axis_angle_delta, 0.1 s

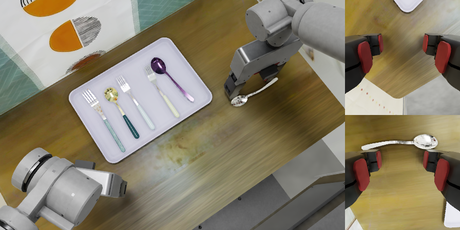R 384 -273 17, -1 0 -100, 15 99 0, 106. L 370 270 96, 0 1 -100, -71 -70 0, 106. Camera 222 128 1032, 20 -14 -97, -56 -83 0

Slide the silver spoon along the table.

right position: -0.2 0.1 0.1; rotation: -0.03 -0.82 0.57 0.2; gripper: 10.6
left position: 0.0 0.0 0.0
